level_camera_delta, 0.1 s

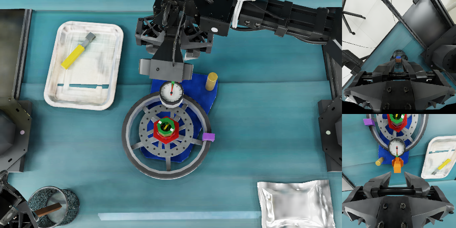R 4 608 314, 0 100 0, -99 0 14, 44. L -295 610 -34, -19 96 -20, -72 1 70, 17. Camera 775, -1 96 28, 100 1 0

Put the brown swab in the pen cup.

R500500500500500500501 L498510498500501500483
